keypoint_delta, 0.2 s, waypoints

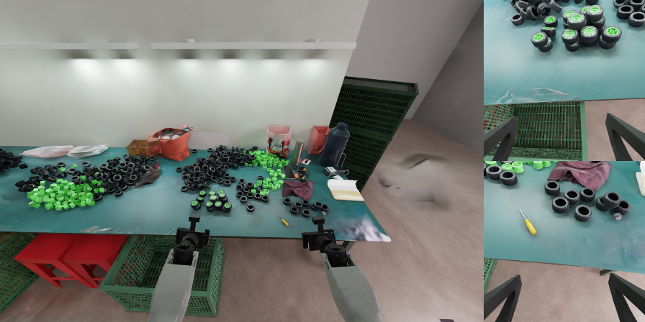R 330 740 444, 4 61 79, 99 -11 3, 89. L -215 727 448, -7 60 79, 99 15 -2, 89. Base. Head 0 36. Camera 888, 0 59 81, 100 0 0

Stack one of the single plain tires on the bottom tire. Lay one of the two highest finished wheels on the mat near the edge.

R500500500500499500500500500 L500500500496500500504501499 B510500500
